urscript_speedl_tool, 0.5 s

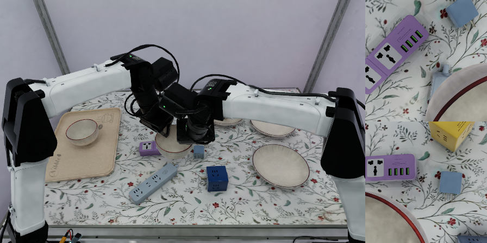R 16 496 480, -10 87 48, 99 8 6, 5. L -77 492 509, 17 98 13, 77 -6 -63, 39. Camera 654, -2 66 75, 100 2 0

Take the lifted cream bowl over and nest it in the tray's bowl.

speedl(in_tool([0.000, 0.000, 0.000, 0.00, 0.00, 0.00]), a=5) # right
rq_move(255) # right
speedl(in_tool([0.001, 0.001, 0.000, 0.00, 0.01, 0.00]), a=5) # left
rq_move(255) # left
